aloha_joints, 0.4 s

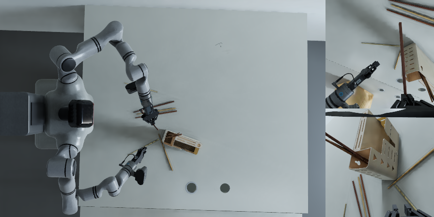R joints -4 91 -101 -106 -115 -58 -156, 331 -204 128, 45 45 -77, -13 -82 -56, 18. L joints -54 -83 114 94 93 59 6, 375 -46 300, 19 -70 -69, 90 41 -17, 5. Camera 363 2 1999, 4 1 -100, 100 0 4
[-0.941, -1.447, 1.987, 1.647, 1.629, 1.034, 0.111, 0.07, -0.076, 1.592, -1.757, -1.842, -2.006, -1.008, -2.717, 0.28]

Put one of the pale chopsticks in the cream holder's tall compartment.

[-0.841, -1.654, 1.887, 1.579, 1.787, 0.741, 0.288, 0.00, -0.243, 1.604, -2.017, -1.918, -2.405, -0.843, -3.086, 0.29]
